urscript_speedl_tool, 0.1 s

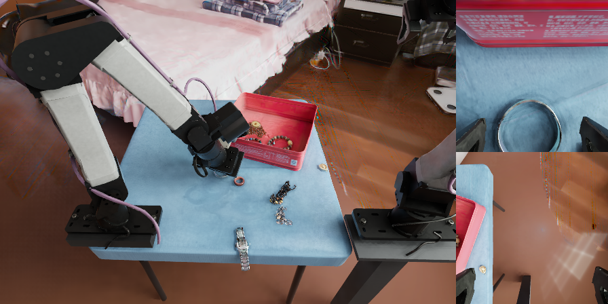R 412 239 587, 1 88 47, 100 0 -4, 90. L -28 540 512, 19 87 45, 93 -1 -38, 69. Camera 562, -2 69 72, 100 3 0

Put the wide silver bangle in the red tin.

speedl(in_tool([0.000, 0.000, 0.000, 0.00, 0.00, 0.00]), a=5) # right
rq_move(0) # right
speedl(in_tool([-0.040, -0.013, 0.013, 0.03, -0.06, 0.01]), a=5) # left
rq_move(57) # left
